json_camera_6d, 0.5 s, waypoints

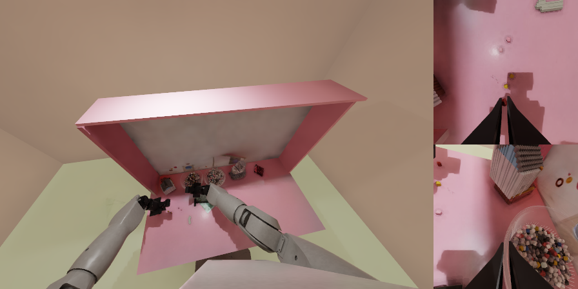R -212 352 939, -79 21 57, 2 -93 37, 7. L -367 451 848, 32 58 75, 16 74 -65, 8. Base. Camera 1003, 0 -66 -75
{"right": {"position": [-0.212, 0.352, 0.939], "rotation": [-0.611, -0.309, -0.729, 0.024, -0.928, 0.373], "gripper": 0.007}, "left": {"position": [-0.367, 0.451, 0.848], "rotation": [0.933, -0.330, -0.146, 0.161, 0.743, -0.649], "gripper": 0.008}, "base": [0.000, 0.000, 0.000]}

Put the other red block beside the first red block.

{"right": {"position": [-0.212, 0.352, 0.939], "rotation": [-0.611, -0.309, -0.729, 0.024, -0.928, 0.373], "gripper": 0.002}, "left": {"position": [-0.395, 0.486, 0.857], "rotation": [0.934, -0.332, -0.134, 0.169, 0.740, -0.651], "gripper": 0.003}, "base": [0.000, 0.000, 0.000]}
